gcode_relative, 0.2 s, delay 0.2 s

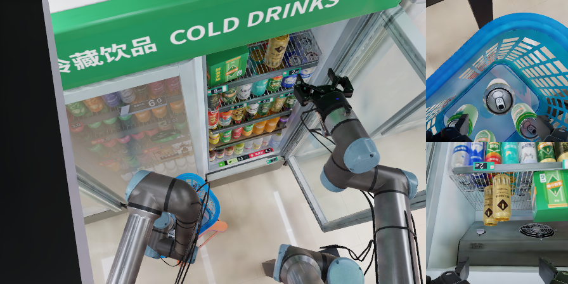R 560 -353 476, 94 -9 -33, 9 100 0, 88. L 377 224 -423, 0 0 -100, 42 91 0, 87. Camera 160 63 1302, 32 -10 -94, -28 -96 0

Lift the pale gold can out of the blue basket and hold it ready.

T1 G91 G1 X35.3 Y-0.3 Z-38.7 A-0.6 B-5.0 C-0.8 S87.6
T2 G91 G1 X-0.2 Y-0.2 Z-25.3
